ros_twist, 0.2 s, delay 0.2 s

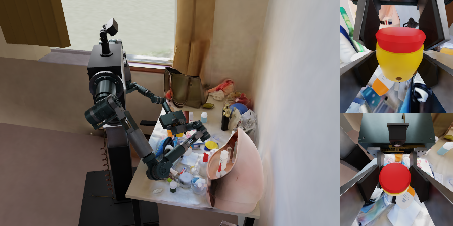R 380 -130 183, -20 74 -64, 97 26 0, 49. L 383 -128 148, 25 -93 -26, -97 -26 0, 58. Camera 149 -1369 1162, 11 82 -56, 99 -14 0

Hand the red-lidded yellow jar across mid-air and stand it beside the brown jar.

right_twist: {linear: {x: 0.007, y: 0.002, z: -0.003}, angular: {x: -0.01, y: 0.00, z: -0.01}}
right_gripper: {position: 0.045}
left_twist: {linear: {x: -0.008, y: -0.006, z: 0.001}, angular: {x: 0.00, y: 0.01, z: -0.02}}
left_gripper: {position: 0.043}
